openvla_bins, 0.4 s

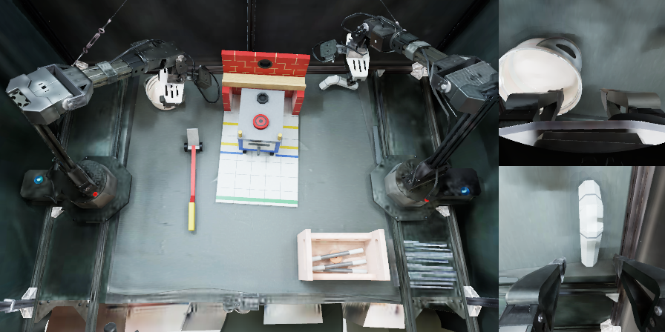R 320 -292 1044, -3 33 94, 1 -94 33, 55. L -259 -208 1006, -28 36 89, 14 93 -33, 43. Camera 965, 1 -33 -95

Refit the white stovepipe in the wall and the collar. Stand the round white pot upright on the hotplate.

126 127 134 128 126 128 228 121 136 148 127 131 138 170
